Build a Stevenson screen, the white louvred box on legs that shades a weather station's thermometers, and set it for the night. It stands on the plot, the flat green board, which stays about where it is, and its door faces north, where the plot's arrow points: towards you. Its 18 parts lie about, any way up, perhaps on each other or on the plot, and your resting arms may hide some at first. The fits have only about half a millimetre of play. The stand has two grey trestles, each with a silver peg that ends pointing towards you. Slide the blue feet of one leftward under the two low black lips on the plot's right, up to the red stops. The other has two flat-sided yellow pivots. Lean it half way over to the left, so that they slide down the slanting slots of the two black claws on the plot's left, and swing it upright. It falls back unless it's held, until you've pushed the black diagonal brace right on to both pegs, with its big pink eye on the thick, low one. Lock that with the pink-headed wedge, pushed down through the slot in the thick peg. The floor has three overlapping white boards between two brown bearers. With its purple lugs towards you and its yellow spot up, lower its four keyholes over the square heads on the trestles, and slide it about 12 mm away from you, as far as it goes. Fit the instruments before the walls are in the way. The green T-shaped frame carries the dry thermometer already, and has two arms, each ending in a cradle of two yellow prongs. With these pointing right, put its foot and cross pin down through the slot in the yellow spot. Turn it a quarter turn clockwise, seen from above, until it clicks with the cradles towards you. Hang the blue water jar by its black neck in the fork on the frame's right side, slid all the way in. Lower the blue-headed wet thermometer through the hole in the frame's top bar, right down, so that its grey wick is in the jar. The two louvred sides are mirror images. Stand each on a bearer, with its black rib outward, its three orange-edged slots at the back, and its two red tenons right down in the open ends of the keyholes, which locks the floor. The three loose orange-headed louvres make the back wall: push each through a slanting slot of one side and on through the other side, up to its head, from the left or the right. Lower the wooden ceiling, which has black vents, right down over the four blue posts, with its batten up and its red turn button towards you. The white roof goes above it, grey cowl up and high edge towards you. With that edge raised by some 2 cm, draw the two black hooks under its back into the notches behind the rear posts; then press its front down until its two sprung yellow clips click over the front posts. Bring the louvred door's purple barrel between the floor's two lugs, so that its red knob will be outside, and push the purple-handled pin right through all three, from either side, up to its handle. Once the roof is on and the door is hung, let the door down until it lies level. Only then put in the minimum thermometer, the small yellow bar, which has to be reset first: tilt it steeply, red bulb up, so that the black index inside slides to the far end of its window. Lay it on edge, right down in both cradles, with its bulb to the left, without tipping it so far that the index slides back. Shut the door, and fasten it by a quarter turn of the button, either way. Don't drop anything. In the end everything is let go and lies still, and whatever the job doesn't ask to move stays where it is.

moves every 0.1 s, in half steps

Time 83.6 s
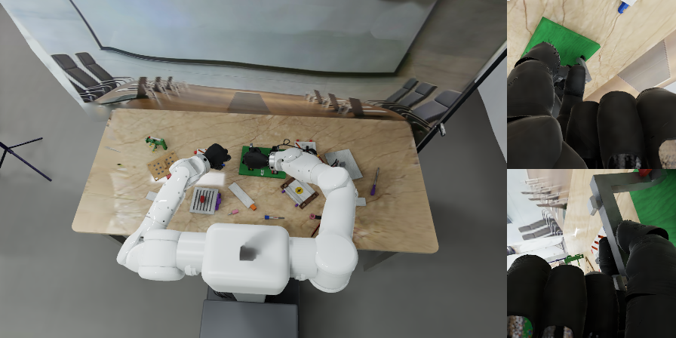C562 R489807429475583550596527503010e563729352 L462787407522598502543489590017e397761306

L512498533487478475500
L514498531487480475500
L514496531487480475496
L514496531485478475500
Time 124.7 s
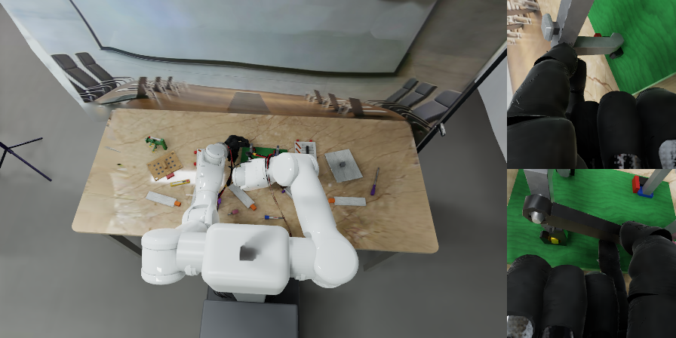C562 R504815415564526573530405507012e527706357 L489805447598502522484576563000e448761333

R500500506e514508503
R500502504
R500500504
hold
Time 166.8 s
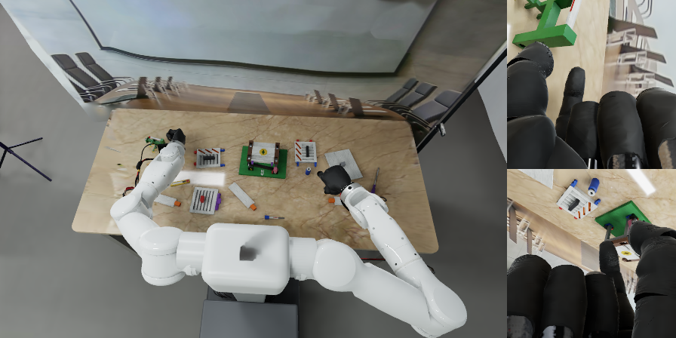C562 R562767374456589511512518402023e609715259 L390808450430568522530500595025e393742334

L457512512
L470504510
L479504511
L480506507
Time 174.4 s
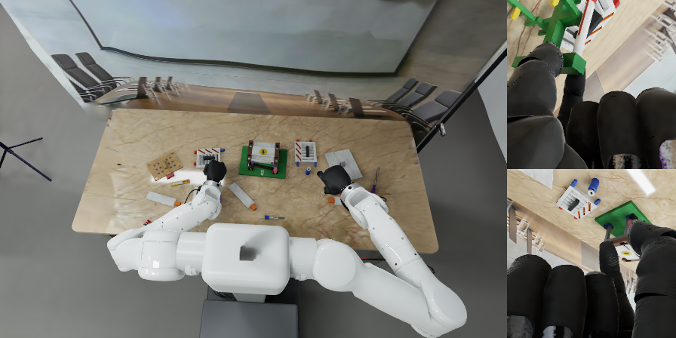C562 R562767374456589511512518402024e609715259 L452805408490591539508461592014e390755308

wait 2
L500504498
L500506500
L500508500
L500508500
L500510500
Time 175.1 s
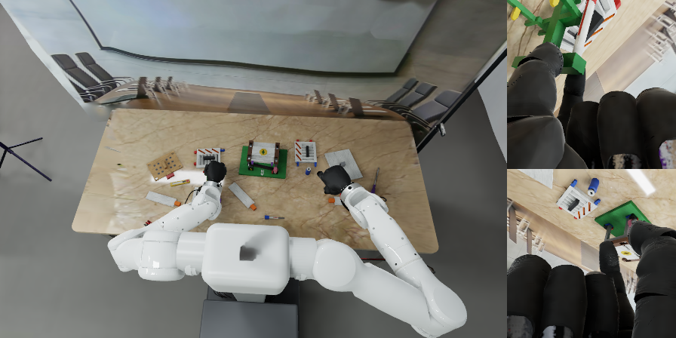C562 R562767374456589511512518402024e609715259 L452806409490591540508461592014e390756308

L500500500
L500500500
hold
hold
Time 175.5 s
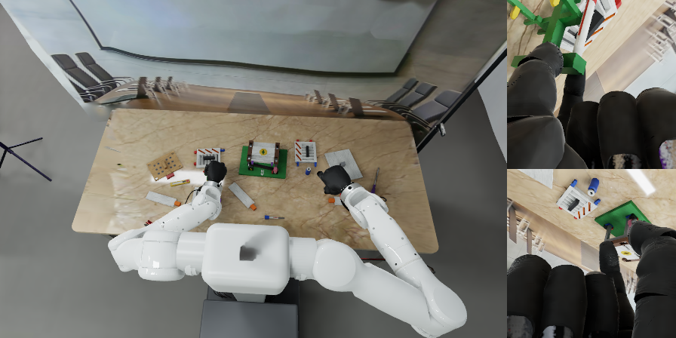C562 R562767374456589511512518402024e609715259 L452806409490591540508461592014e390756308

hold
L496500500500500500514
L492498498
L490496499500500500513
L490494499502500500505
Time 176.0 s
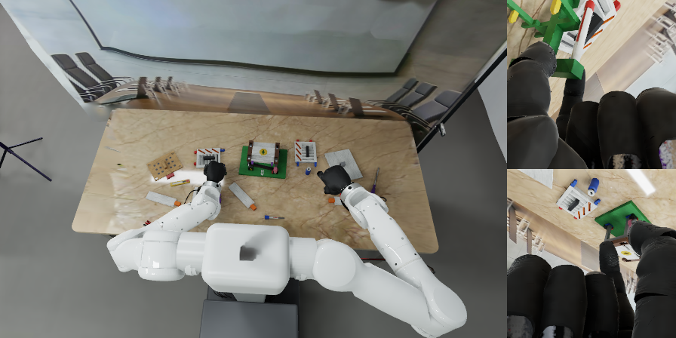C562 R562767374456589511512518402024e609715259 L451806408490591539509461592022e389755308

L494494500
L496498500
L498496500
L498496500
L498496500
hold
L496498500
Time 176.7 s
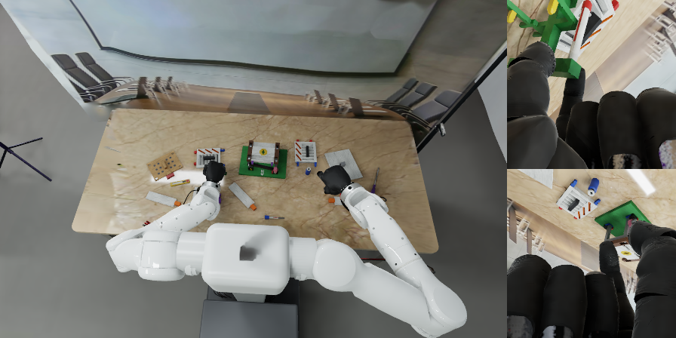C562 R562767374456589511512518402024e609715259 L450806408491591540509461592023e389755308

hold
hold
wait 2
L510484493
L521468487
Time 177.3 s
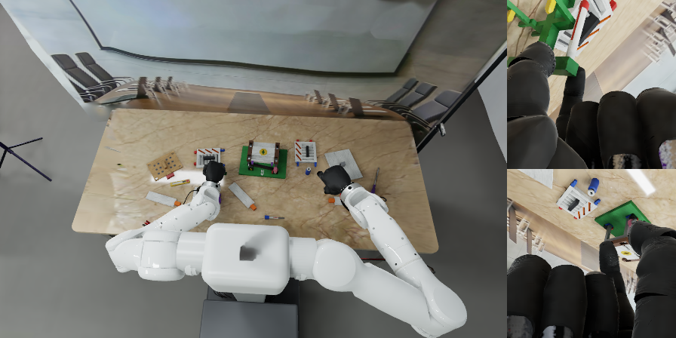C562 R562767374456589511512518402024e609715259 L451804407490591540508461592023e389755308

L529458482
L529460482
L519476489
L508492498
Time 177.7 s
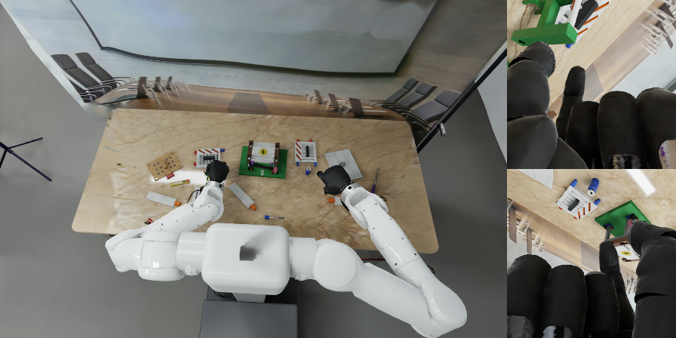C562 R562767374456589511512518402024e610715260 L455798405491591540508460591023e388754308

hold
hold
R474510509498500506500 L475488491494506492500
R447518519497500510500 L449476483489510487500
R433524520497496512500 L427464486491508486500
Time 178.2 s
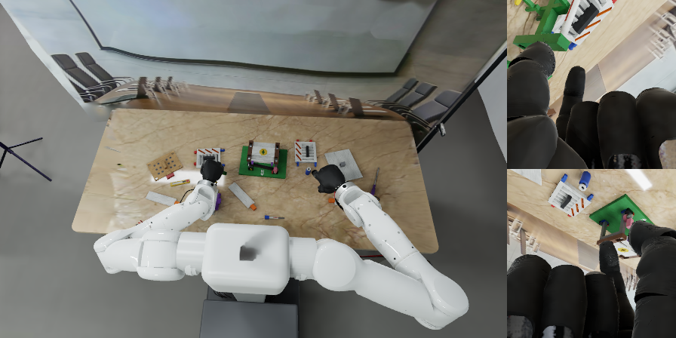C562 R555769376452587510511517402024e612713266 L449795402500594535509465593023e381747305

R459516512498496508500 L453478491496504492500
R463518512498498506500 L453478491498506494500
R447518521499500510500 L451478483491510486500
R433524518497498510500 L431470486491508488500
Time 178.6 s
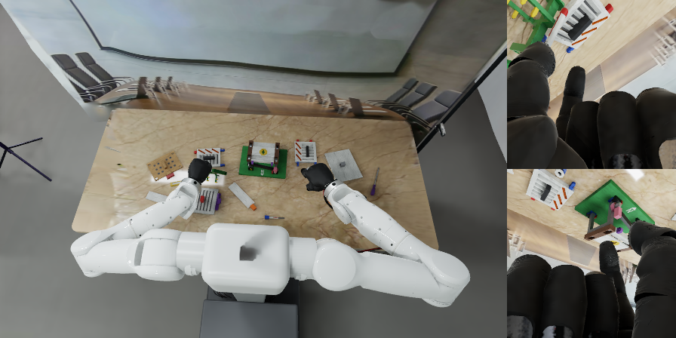C562 R545773379445583509510517402024e615708280 L440791400511595530511469594023e372733301

R455520513498498506500 L451478489496506492500
R457520510498498506500 L449478487494508492500
R451524517498500508500 L443476481489510487500
R439528515498498506500 L425470484491510488500
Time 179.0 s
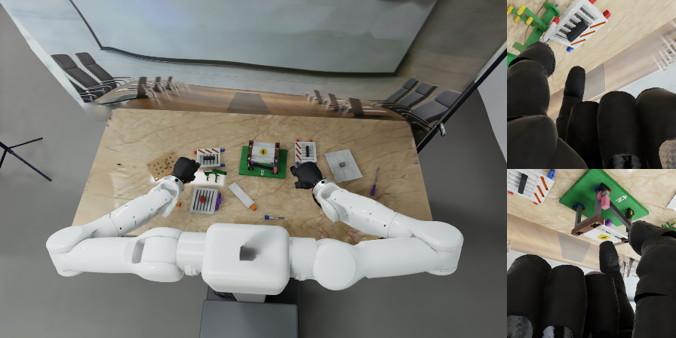C562 R534776383440579509509518402024e615703299 L430785396524594523514473595023e366714299

R464520508 L449486491494506494500
R460516510500500504500 L447486491494506496500
R447520519500502508500 L445478483491510486500
R431526518500500508500 L423476482489510489500
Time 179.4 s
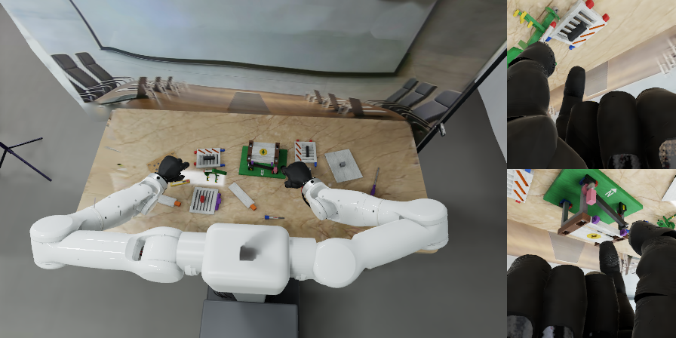C562 R525780386436576509507518402024e611702314 L420780393534593516518477596023e365696300

R459518512 L447488487492504494500
R457516510500500504500 L447484491494504494500
R447520519500502506500 L445476483491510486500
R431522520502500508500 L423474486489508489500
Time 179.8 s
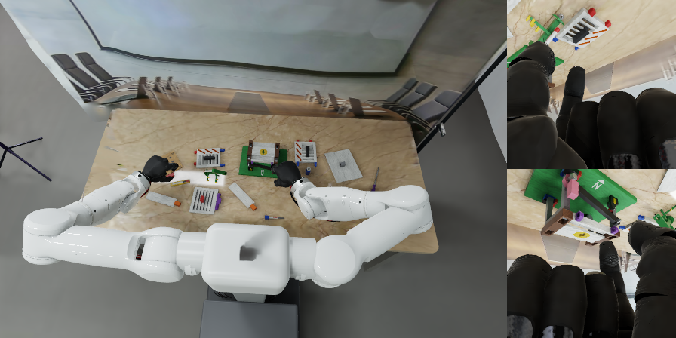C562 R514784389433574511505518402024e605707326 L410776390543590507522482596023e367685301

R459516512 L450484493494504494500
R459516512502502504500 L476496501
R445520521502504506500
R429522520502502508500
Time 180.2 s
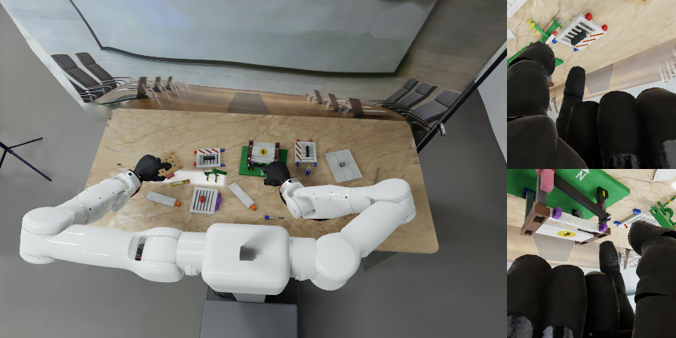C562 R504787392431571513502520402024e598713334 L405774390544589506523483596023e368683301

R459514512
R459516512502502504500
R445520521504504506500
R429522520504502508500
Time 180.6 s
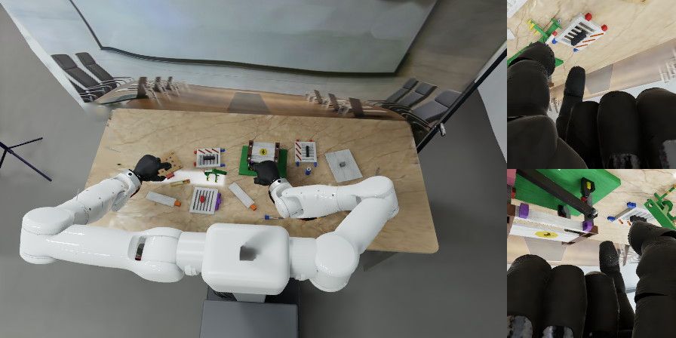C562 R494791396428568516500522403024e590721340 L405774390544589506523483596023e368683301

R459514512
R461514514502502504500
R447520521504504504500e447532525
R435522518504504506500e439536525
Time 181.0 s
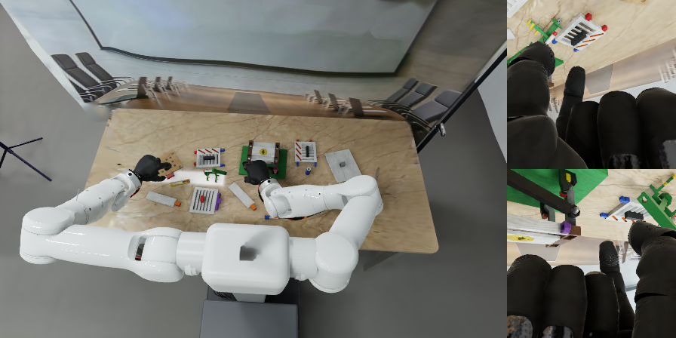C562 R484795399426565519497525403024e581728344 L405775390544589506523483596023e368683301

R437522519504504504500
R437524521504504506500
R437520521506504506500
R453518515504502504500
